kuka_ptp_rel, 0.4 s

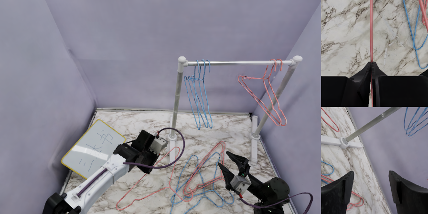R joints -6 47 16 35 -55 -53, 288 -208 234, 65 76 4, 40 -39 83, 62. L joints -31 86 72 -47 10 4, 280 110 148, 31 -38 -87, -63 -77 11, 3. Camera -47 62 896, 69 1 -72, 3 -100 1

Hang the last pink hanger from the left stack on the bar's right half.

R: PTP_REL {A1 9.31, A2 -3.27, A3 -1.67, A4 -7.69, A5 4.29, A6 -16.75}
R: GRIP(62.7)
L: PTP_REL {A1 4.17, A2 3.06, A3 2.78, A4 -4.33, A5 11.05, A6 17.71}
L: GRIP(0.0)
